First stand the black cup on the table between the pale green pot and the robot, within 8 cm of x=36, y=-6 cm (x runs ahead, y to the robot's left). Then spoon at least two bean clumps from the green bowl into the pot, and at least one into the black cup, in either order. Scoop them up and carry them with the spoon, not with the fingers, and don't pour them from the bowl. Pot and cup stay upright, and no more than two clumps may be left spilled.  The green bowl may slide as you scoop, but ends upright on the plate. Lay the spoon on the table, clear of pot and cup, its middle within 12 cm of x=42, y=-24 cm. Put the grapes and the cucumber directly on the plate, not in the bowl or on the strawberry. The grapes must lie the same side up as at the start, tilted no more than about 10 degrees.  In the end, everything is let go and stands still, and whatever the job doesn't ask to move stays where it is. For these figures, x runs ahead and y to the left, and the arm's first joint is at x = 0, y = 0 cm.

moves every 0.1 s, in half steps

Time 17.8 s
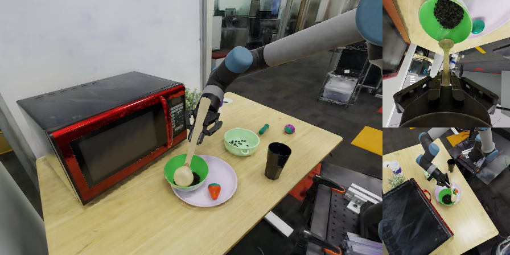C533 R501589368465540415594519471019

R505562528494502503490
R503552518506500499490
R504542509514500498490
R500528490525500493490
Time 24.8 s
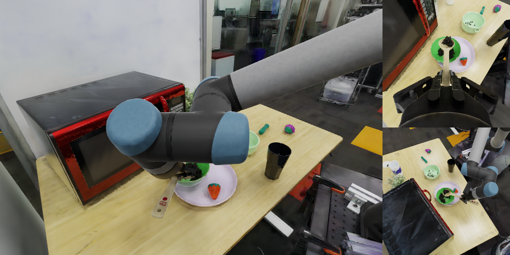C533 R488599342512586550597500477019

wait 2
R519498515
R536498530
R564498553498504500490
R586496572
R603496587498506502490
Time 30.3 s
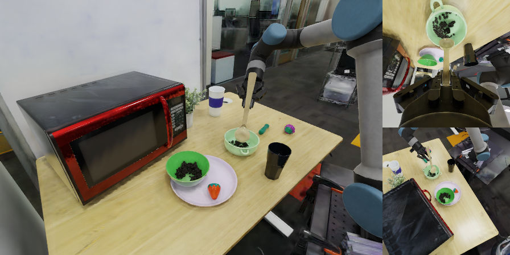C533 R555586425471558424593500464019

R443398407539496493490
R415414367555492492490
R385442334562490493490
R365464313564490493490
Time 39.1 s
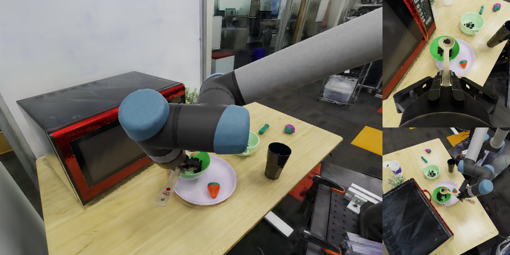C533 R491598349512587548596502473019

R625462494496512503490
R637460494496514503490
R643460495496514503490
R647462494496516503490
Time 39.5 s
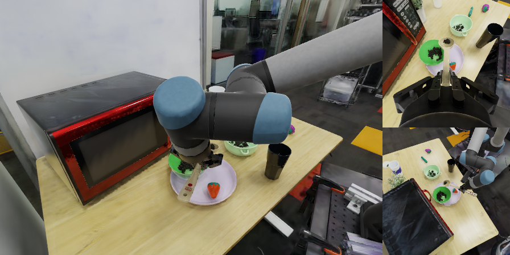C533 R507594348514588546595502468019

R647464494494516503490
R647466494494516503490
R648470496494518503490
R648474496494518503490
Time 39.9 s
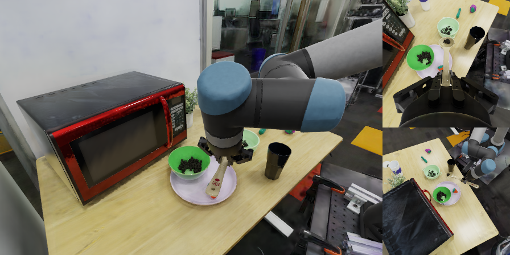C533 R524590347516589543592503461019

R648478496495520505490
R648484496495520505490
R650488496495518505490
R650492496494518503490
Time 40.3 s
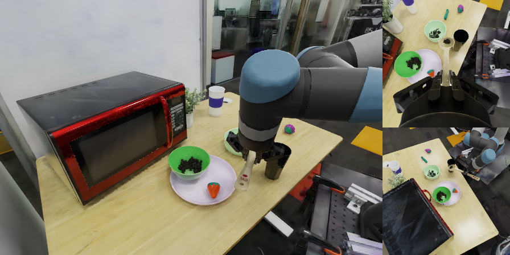C533 R542587347517590540589503454019

R627482504485514509490
R603472510476512512490
R575458519463508521490
R553446525452504527490
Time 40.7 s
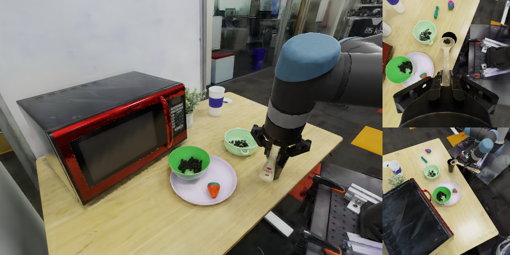C533 R555584348515594530586503449019

R541440533445502532490
R536436540441500535490
R533436549440500537490
R534438555440500539490
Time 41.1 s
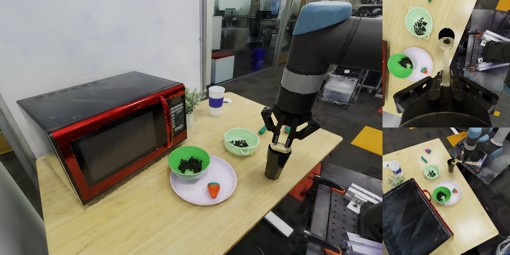C533 R559578352503600506586501448019

R535442561440502539490
R538446564440502539490
R536452565444502539490
R536460565447502536490
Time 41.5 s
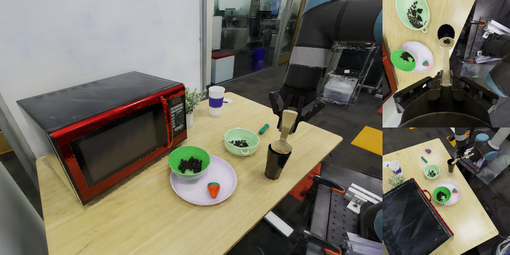C533 R564572359488597480585500448019

R536466565451502533490
R536474565455502530490
R536480565456502528490
R536484565456502528490
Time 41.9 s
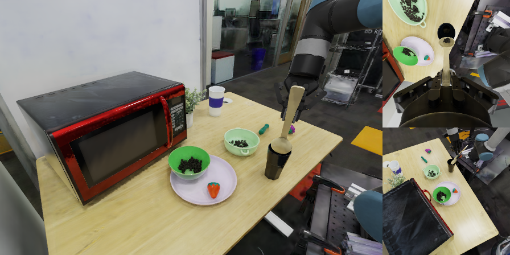C533 R568568367476589461585500447019

R536488565456500528490
R538492566456500528490
R538496566456500528490
R539500568456500528490
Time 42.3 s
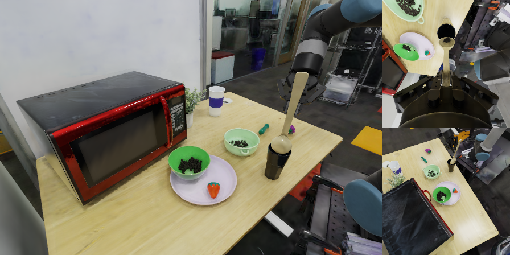C533 R572568375466577446585500447019

R539504568456502528490
R538506566456502528490
R538508562458502526490
R535508559460502524490
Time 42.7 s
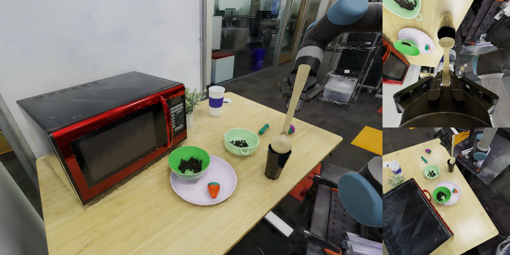C533 R577568382458561433585500447019

R526506542471500517490
R517504529482500511490
R509502517491500508490
R506502509
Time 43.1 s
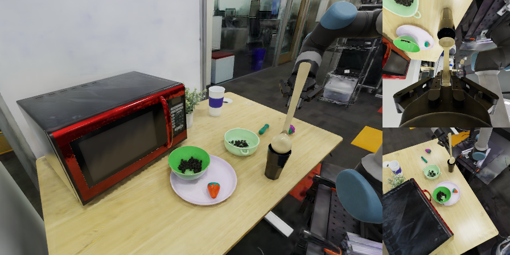C533 R579569386455552427585499447019

R503502506
R503500504
hold
hold
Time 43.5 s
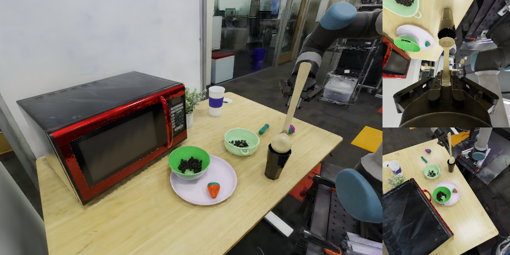C533 R579569387454551427585500447019

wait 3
R494472491505500495490
R489446482513500492490
R483428487529494491490
R479418494545488490490
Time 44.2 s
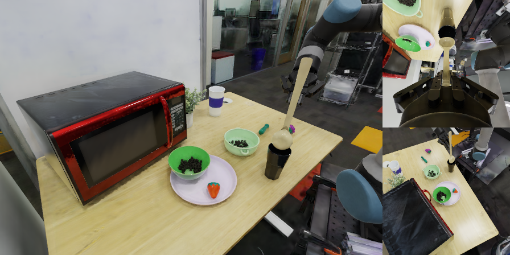C533 R579564386456556430585501447019

R482438513561480491490
R483458529574472495490
R488488537583466497490
R493512540587462499490
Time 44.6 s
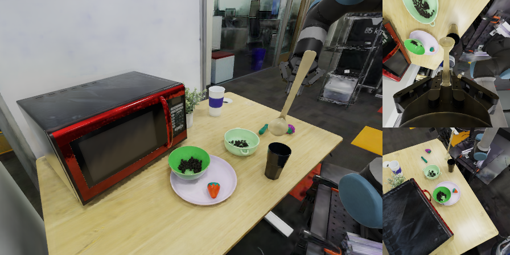C533 R577559389464575445590512458019

R499540549589460498490
R502562555589460498490
R506590570589460498490
R509612584589460500490
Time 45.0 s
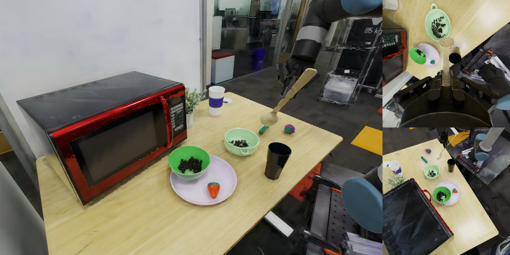C533 R577566396472591471595523480019

R510634600589460498490
R512650614587460499490
R514664623585460499490
R515676629585462499490
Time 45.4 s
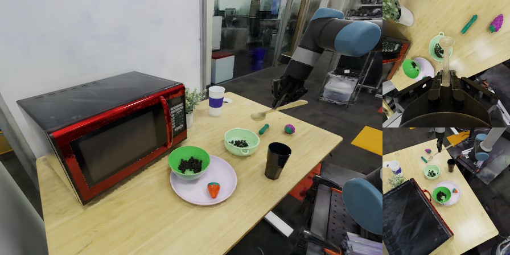C533 R578583410474596502596526506019

R521688626585460499490
R523696620587460499490
R529698605589460498490
R530694588587462499490
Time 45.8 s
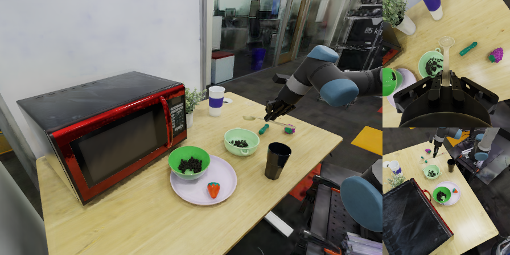C533 R580605425471591529594520528019

R527658562573468499490
R529656546571468497490
R530656533569470498490
R524632520553476499490
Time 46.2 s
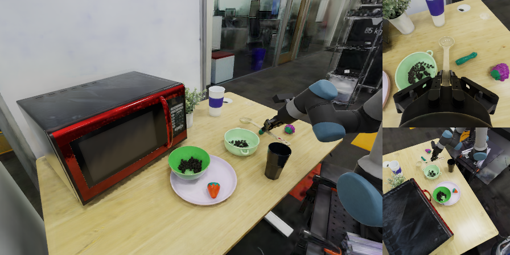C533 R583623433467581549589510544019

R518612509538482499490
R512580500524488500490
R507550495514494499490
R503526493506498499521
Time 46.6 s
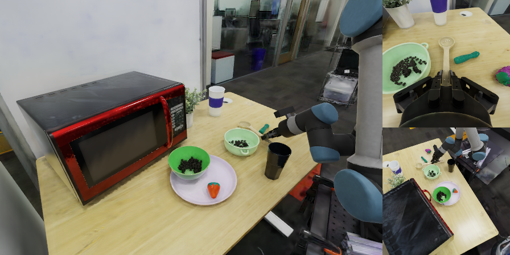C533 R585633434464574557587504550019

R501514494502500500521
R499506496500500500521
R499504496500500500521
R499502496500500500519
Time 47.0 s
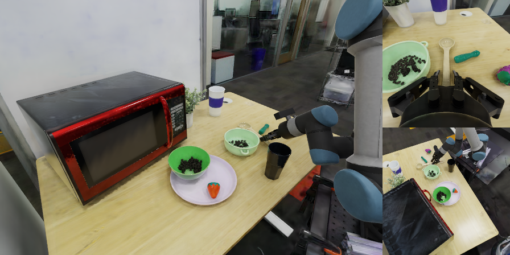C533 R585634434464573558587503550037

R499502496500500500506
hold
hold
hold
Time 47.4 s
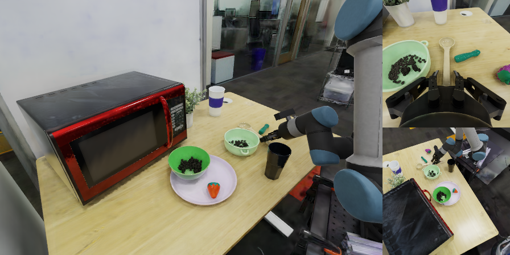C533 R585635433464573558587504550040

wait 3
R500474502
R500450502
R500434502486512501500
R502428502470524501500
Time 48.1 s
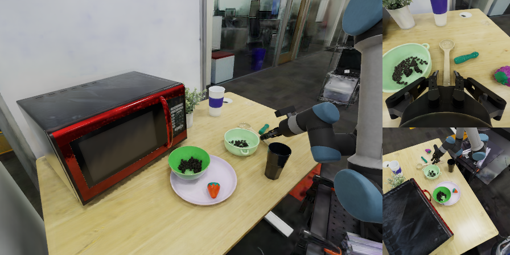C533 R585630433465574557587505549040

R505440507449540501500
R506450511435552501500
R510462521425560501500
R513468528421566502500
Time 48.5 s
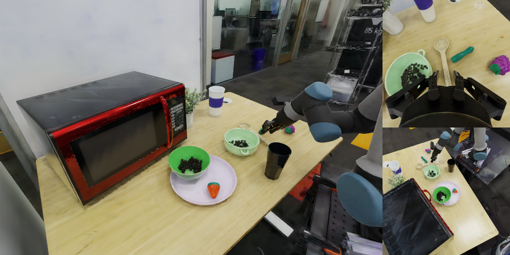C533 R586625435473587542595515528040

R517476540417568503500
R521480547417570503500
R525486559415570501500
R526490568415570501500
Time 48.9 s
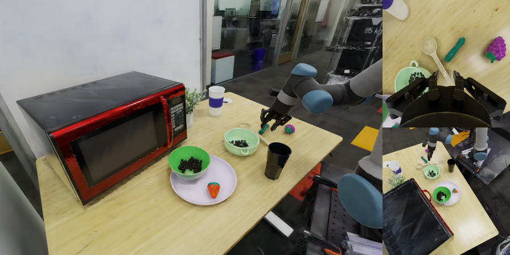C533 R588624440481597516598521493040

R531498582415570501505
R535504591415572501505
R538510601417570503510
R539516605419568502510
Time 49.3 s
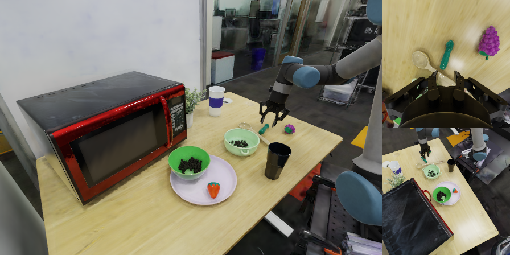C533 R592624451480597486590513459044

R532514590435554501507
R527514572449542501505
R519508549468526502500
R512506530482516501500
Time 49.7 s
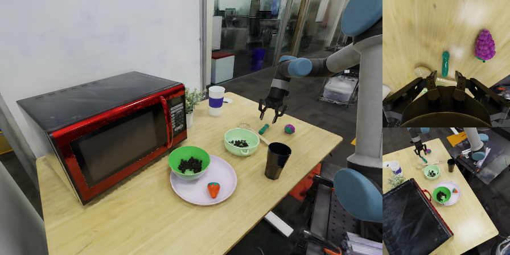C533 R595626460476592468581501441050

R507502517490508502500
R506502509
R503500506
R503500506
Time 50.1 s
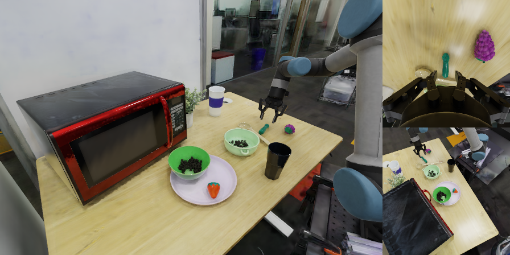C533 R595626461474591466580500439050

R503500504
hold
hold
hold
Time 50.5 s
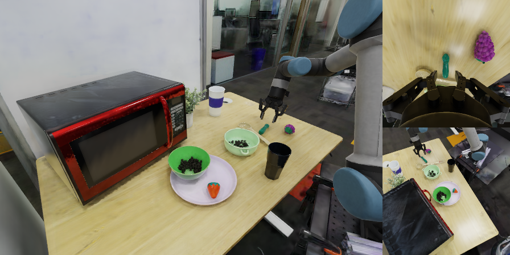C533 R595626461474590466579500439050

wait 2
R500514502502500500495
R501526504502502500495
R501544506500502500488
R501556504500502500488
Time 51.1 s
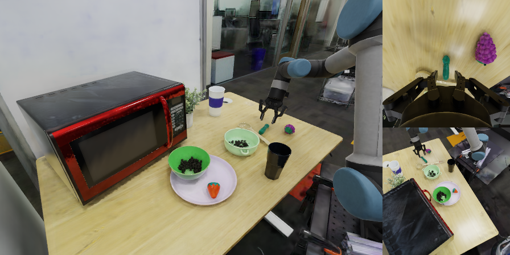C533 R596629462474591467579500439046

R500556502500502500490
R500554500500502500493
R500540498
R500528498
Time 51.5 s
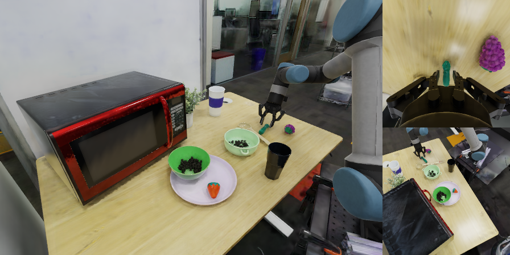C533 R596635463474591467579501438038

R500516498498500498462
R500508498498500498462
R499504496498500500462
hold
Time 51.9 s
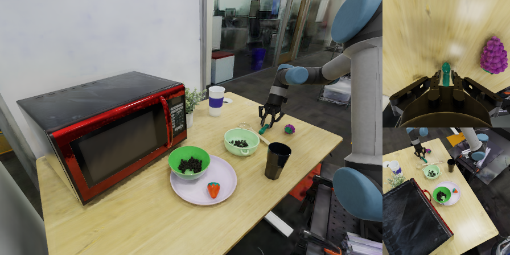C533 R596636462474591467578500438025

R500502498500500500470
R500500498500500500479
R500500498500500500480
R500500498500500500480
R500472498500504500490
R497444496500506500490
R481406471500520500490
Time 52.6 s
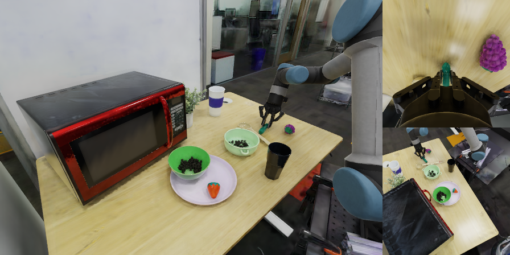C533 R595634462473590467578500437020

R465374449500532500490
R440372413502538500490
R420378382502540500490
R403402357502538500490
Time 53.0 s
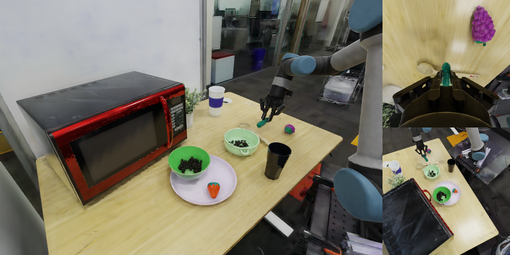C533 R589620453469590471568499427020

R394422340502536500490
R388442331502534500490
R385456325502532500490
R385466324502532500490
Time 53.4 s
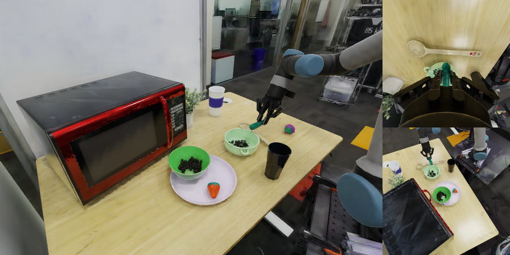C533 R576613433466591476556499417020

R383472322502532502490
R382478320500532502490
R382482320500534502490
R382490320500534502490
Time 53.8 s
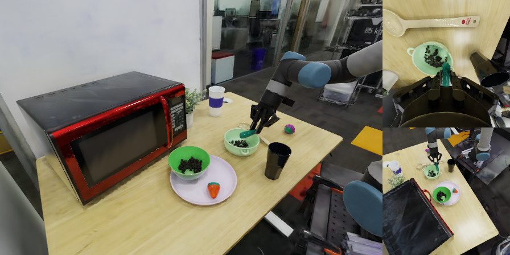C533 R562610412463591481545499410020

R384496320502534500490
R384506320502534500490
R384512320502536500490
R387522325502536502490
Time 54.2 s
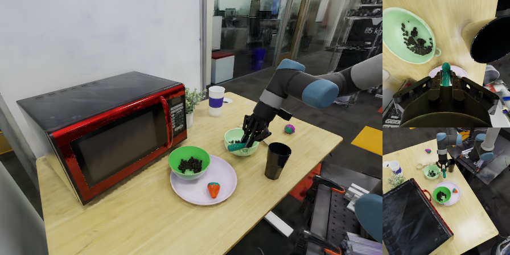C533 R548611390461591486531499405020

R392528330502536502490
R412526361500530502490
R429522389500524502490
R454516427500516502490
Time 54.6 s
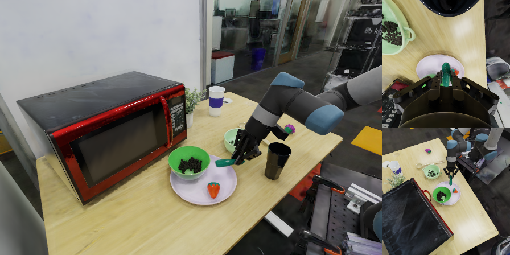C533 R536615373459591492518500402020

R474508456500510502490
R486504476
R494502489
R497500494
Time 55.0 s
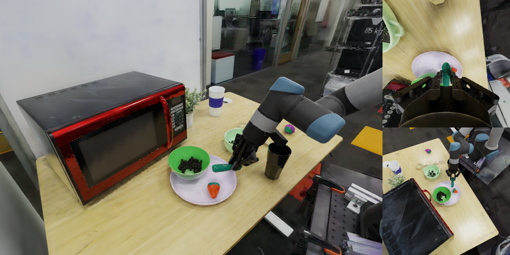C533 R534615369458591493515500401020

hold
hold
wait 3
R491524506
R484548511
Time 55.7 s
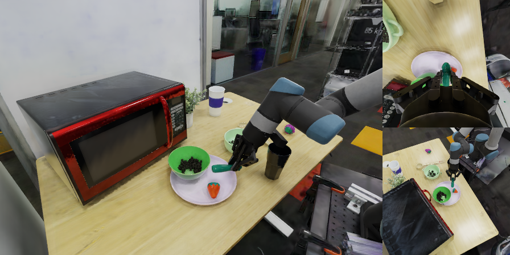C533 R533616369458590494515500401020

R475572517
R469590520
R469594520
R469592520
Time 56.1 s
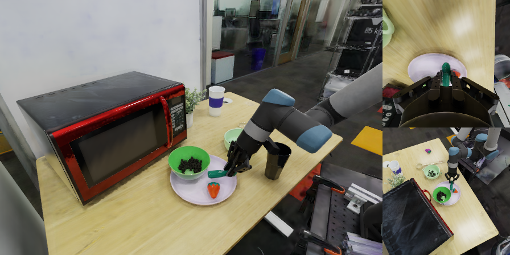C533 R530626371458591493515500401020

R473576517
R478562514
R484542511
R489526506
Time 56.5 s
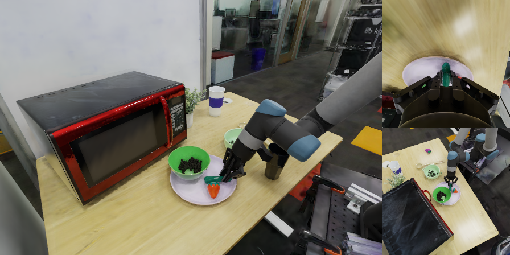C533 R528634372458591493515500401020

R493512505500500500514
R494504503500500500511
R496502503500500500511
R496500503500500500511
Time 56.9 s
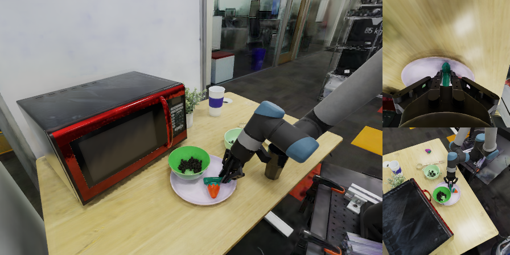C533 R527635372458591493515500401027

R498500502500500500510
hold
hold
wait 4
R500474500
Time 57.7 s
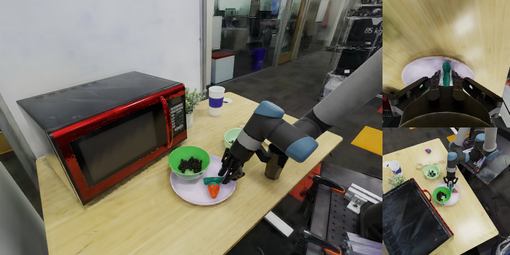C533 R527635373458591493515500401031

R500446500
R503406508505490495500
R508374513510482490500
R532370551519466482500
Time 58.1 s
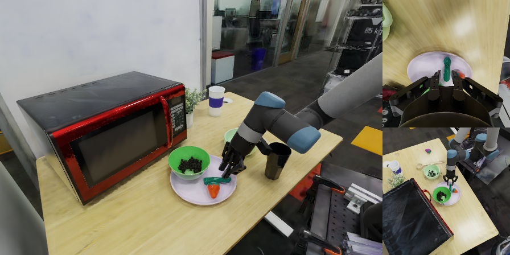C533 R527626374460592493518501402031

R556374585524454475500
R579402622526450475500
R596428647526450473500
R610454661526452475509
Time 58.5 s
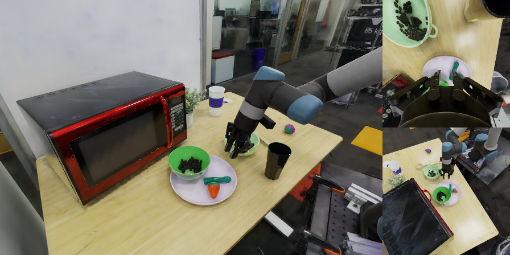C533 R535614386471596496537508408031

R620474670526452475509
R631490665526452473513
R643498661526450473513
R655508649526450473512
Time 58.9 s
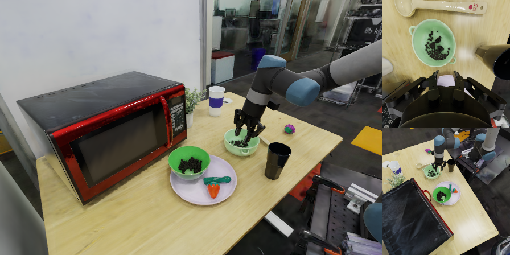C533 R550612406482598502556512418041

R665514639526450473508
R676520623526450473510
R683524612527450471509
R689530602527450471511
